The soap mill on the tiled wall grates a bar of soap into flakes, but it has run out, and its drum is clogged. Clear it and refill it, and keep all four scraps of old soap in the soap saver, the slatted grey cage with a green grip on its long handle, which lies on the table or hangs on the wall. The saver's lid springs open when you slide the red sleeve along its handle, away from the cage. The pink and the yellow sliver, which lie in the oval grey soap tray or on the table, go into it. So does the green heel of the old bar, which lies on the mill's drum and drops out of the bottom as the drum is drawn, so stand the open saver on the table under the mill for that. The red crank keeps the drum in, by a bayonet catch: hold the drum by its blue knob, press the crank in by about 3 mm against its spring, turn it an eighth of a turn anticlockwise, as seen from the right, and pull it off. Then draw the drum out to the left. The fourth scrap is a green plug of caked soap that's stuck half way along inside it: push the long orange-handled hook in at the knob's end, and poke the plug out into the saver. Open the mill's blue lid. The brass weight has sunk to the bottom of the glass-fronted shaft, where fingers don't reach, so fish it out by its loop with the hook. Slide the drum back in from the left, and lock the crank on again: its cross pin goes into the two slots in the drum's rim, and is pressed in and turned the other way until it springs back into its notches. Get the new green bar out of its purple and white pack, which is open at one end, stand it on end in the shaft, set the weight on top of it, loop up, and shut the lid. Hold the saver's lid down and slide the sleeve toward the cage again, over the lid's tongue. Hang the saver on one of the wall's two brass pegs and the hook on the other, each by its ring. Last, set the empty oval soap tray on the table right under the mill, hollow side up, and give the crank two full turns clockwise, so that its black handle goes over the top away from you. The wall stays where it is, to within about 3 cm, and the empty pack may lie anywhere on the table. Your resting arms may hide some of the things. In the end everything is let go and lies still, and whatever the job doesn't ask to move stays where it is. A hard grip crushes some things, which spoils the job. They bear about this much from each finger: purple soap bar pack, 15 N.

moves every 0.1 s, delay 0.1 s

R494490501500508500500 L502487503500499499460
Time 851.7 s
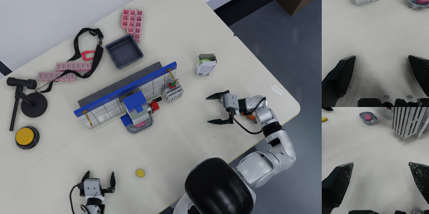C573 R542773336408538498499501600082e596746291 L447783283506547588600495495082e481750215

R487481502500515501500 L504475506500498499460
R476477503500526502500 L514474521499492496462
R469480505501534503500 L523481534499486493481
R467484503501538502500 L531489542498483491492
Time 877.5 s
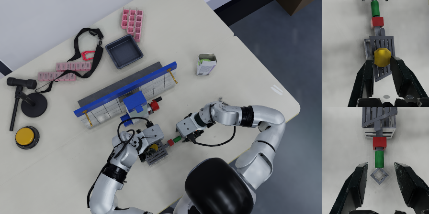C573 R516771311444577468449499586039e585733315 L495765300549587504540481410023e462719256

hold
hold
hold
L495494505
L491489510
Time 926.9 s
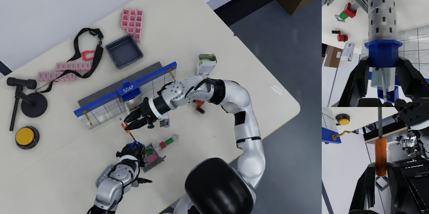C573 R475714306417540462529475408016e553707324 L482748301516573567401511511037e459714229

R498488497501499504490
R499488496501499504490
R499489497500499504490
R499491498
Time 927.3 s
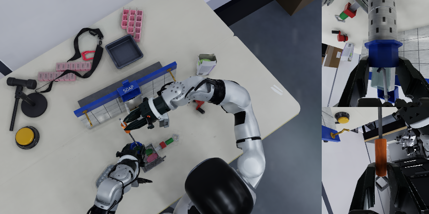C573 R474712306416539462530476408016e553707324 L482748301516573567401511511037e459714229

R499495498
R500498499
hold
hold
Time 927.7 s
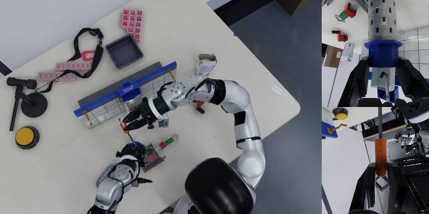C573 R474710305415537462531477408016e553708324 L482748301516573567401511511037e459714229

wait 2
R501500500
R501500499500499501490
R502503497499498502490
R503507496499497503490
R503510496
R502511496
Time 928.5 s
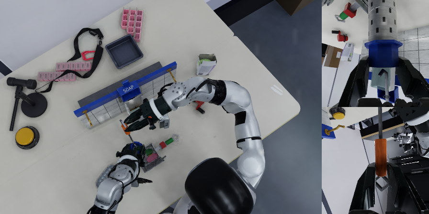C573 R475712304416535459534476409016e554710325 L482748301516573567401511511037e459714229

R502515496
R502520496
R502521496
R502520496
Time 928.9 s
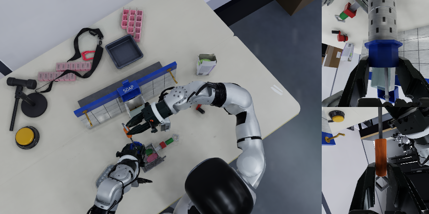C573 R476719303416534459534476409016e556714325 L482748301516573567401511511037e459714229

R501516497
R501514497
R501512497
R501513497
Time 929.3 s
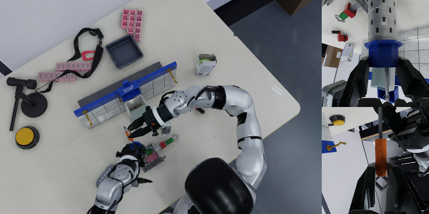C573 R476723302415534459534476409016e557717325 L482748301516573567401511511037e459714229

R501512497
R501513498
R502517497
R503521497 L500498502
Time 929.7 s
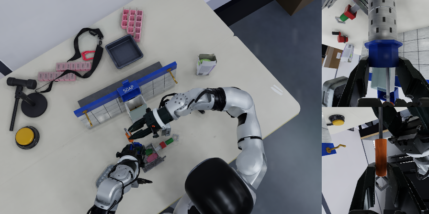C573 R476725302414531459535477409016e558720325 L482749300516574566401511511037e459714229

R504526496501500496490 L500498502
R505529495501500495490 L500497503
R503523495
R502516494 L500502498
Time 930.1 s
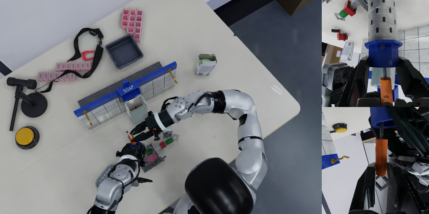C573 R477732301415535460533476409016e559723325 L482748301516572568401512511037e459714229

R501511496 L500503498
R501506497 L500502499
R500502498 L500502499
R500502497
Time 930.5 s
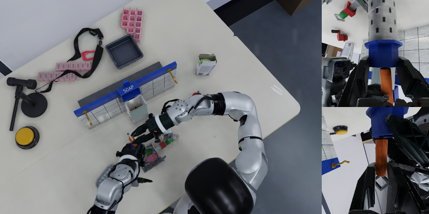C573 R478735300415534460533477409016e560725324 L482748301516572567401511511037e459714229

R500502497
R501502497
R501502498
hold
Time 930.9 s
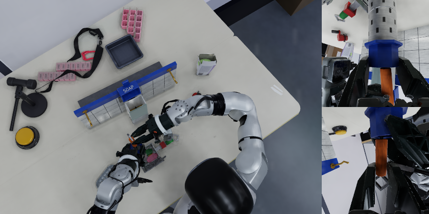C573 R478736300415535460534477409016e560725324 L482748301516572567401511511037e459714229

hold
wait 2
R499493501500501502490
R499487502500502504490
R498480503501503505490
